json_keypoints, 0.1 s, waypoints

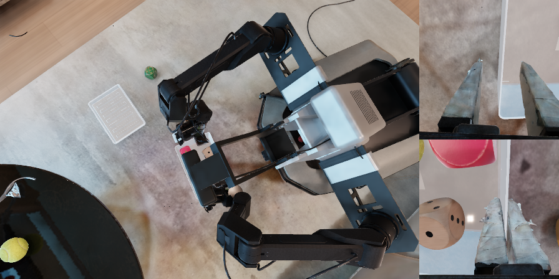R 278 -201 52, 25 11 -96, 0 -99 -11, 2. L 282 55 95, 25 -10 -96, 0 -99 10, 39. Camera 310 30 1159, -8 -18 -98, -91 41 0
{"right": {"points": [248.2, -213.8, 167.1, 277.8, -189.8, 52.7, 277.8, -211.8, 50.3]}, "left": {"points": [251.6, 66.6, 210.6, 281.6, 25.1, 98.1, 281.4, 84.2, 92.0]}}

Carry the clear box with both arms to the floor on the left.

{"right": {"points": [247.0, -212.3, 165.1, 276.5, -190.1, 50.4, 276.5, -210.0, 48.3]}, "left": {"points": [251.4, 64.3, 203.3, 283.0, 24.9, 90.6, 282.1, 83.2, 85.2]}}
